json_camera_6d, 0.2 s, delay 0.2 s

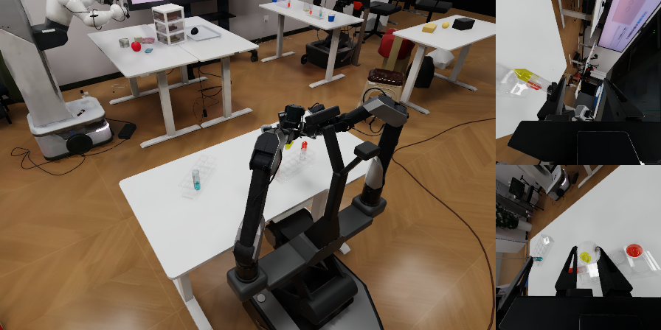R 220 -146 1448, -64 5 77, 75 26 61, 29. L 148 -190 1367, -9 -36 93, -19 -91 -38, 64. Camera 995, 0 -77 -64
{"right": {"position": [0.220, -0.146, 1.448], "rotation": [0.172, -0.963, 0.208, 0.750, 0.265, 0.606], "gripper": 0.029}, "left": {"position": [0.148, -0.190, 1.367], "rotation": [-0.977, 0.212, -0.014, -0.191, -0.907, -0.376], "gripper": 0.064}}

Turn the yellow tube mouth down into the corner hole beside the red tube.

{"right": {"position": [0.205, -0.173, 1.449], "rotation": [0.344, -0.851, 0.398, 0.561, 0.526, 0.639], "gripper": 0.000}, "left": {"position": [0.148, -0.190, 1.367], "rotation": [-0.977, 0.211, -0.013, -0.190, -0.907, -0.376], "gripper": 0.064}}
